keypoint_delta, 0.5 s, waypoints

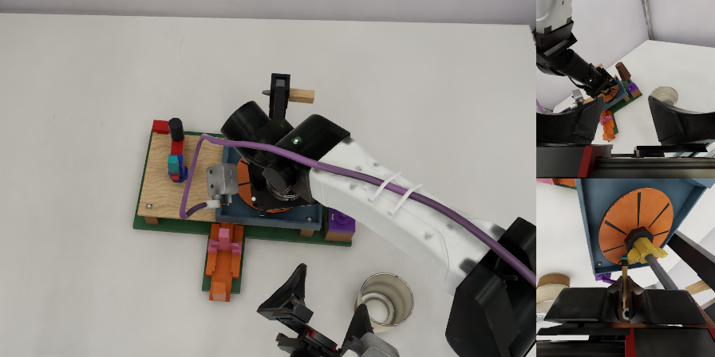R 93 748 363, 5 94 35, -13 -34 93, 9. L 107 661 173, 45 -2 89, 82 40 -41, 91. Camera 863, 4 90 44, 100 -4 0

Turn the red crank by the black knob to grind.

R501510498498497510501503492 L500500500496499502504502498
